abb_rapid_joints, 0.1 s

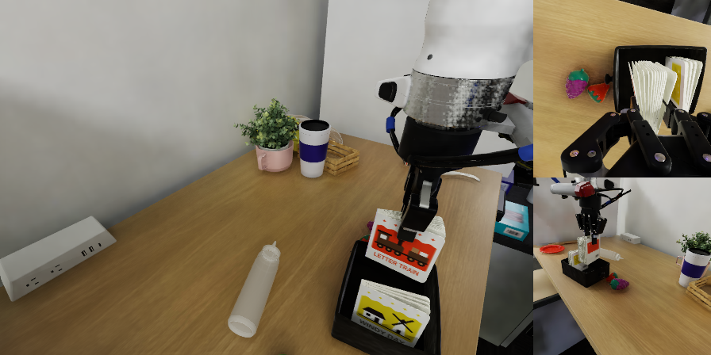R joints 19 7 0 -129 0 136 6, 504 173 169, -1 -1 -100, -21 98 -1, 32. Camera 482 518 443, 54 -64 -54, -78 -62 -3
MoveAbsJ [19.2,7.1,-0.1,-129.0,-0.5,135.7,6.0], vmax, fine, tool0;
g_MoveTo 32.2;

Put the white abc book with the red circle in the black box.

MoveAbsJ [19.0,9.6,0.0,-129.0,0.2,138.7,5.4], vmax, fine, tool0;
g_MoveTo 0.0;
